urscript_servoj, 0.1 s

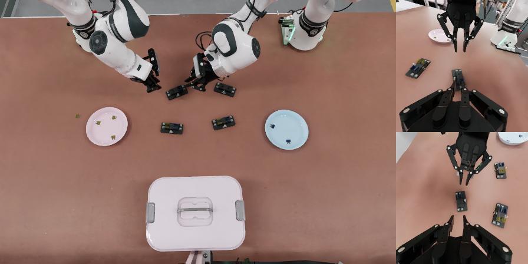R joints 14 2 28 -147 41 150 -98, 311 -174 113, -16 34 -93, 96 28 -6, 28. L joints -39 27 -23 -123 -109 164 126, 290 -42 87, -4 -72 -69, -97 -13 19, 18. Camera 869 28 1034, -35 -3 -94, -1 100 -2
servoj([0.2523, 0.0322, 0.4932, -2.5622, 0.7204, 2.6143, -1.7178]) # right
rq_move(175) # right
servoj([-0.6759, 0.4663, -0.4086, -2.1435, -1.9058, 2.8681, 2.2056]) # left
rq_move(202) # left

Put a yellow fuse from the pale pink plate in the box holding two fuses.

servoj([0.2120, -0.0360, 0.4521, -2.5985, 0.6569, 2.5713, -1.6800]) # right
servoj([-0.6906, 0.4444, -0.4085, -2.1448, -1.8019, 2.8885, 2.2361]) # left
rq_move(203) # left
